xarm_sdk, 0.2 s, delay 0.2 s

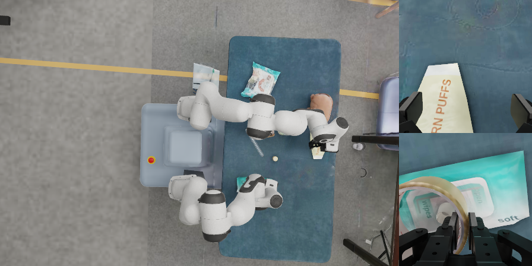R 405 -193 84, -3 0 -100, 99 -17 -3, 10. L 716 89 124, 4 -45 -89, -100 -2 -3, 85. Camera -56 107 2014, 3 0 -100, 99 11 3
right.set_servo_cartesian([404.5, -192.6, 83.7, -178.4, 0.1, 80.3])
right.set_gripper_position(101)
left.set_servo_cartesian([715.8, 89.1, 124.4, -177.8, -26.7, -89.7])
left.set_gripper_position(850)

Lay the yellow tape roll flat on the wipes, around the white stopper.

right.set_servo_cartesian([420.8, -191.6, 80.0, -180.2, 0.0, 79.8])
right.set_gripper_position(2)
left.set_servo_cartesian([748.3, 70.5, 88.7, -180.0, -23.5, -89.5])
left.set_gripper_position(845)
